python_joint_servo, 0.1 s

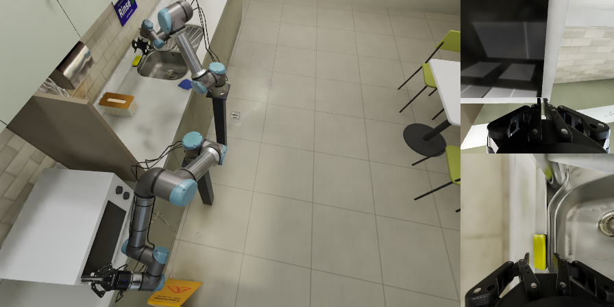R joints 59 -59 103 -162 -73 -118, 714 -497 82, 53 1 -85, -85 -1 -53, 58. L joints 169 -37 83 -111 -220 121, 219 1052 257, 81 12 58, -15 99 0, 9. Camera -353 928 1293, 10 -47 -87, -98 -21 0
right.servo_j([1.021, -1.029, 1.797, -2.827, -1.278, -2.060])
right.gripper.move(0.058)
left.servo_j([2.950, -0.643, 1.443, -1.931, -3.836, 2.116])
left.gripper.move(0.009)

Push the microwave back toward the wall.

left.servo_j([2.946, -0.645, 1.443, -1.924, -3.838, 2.122])
left.gripper.move(0.008)
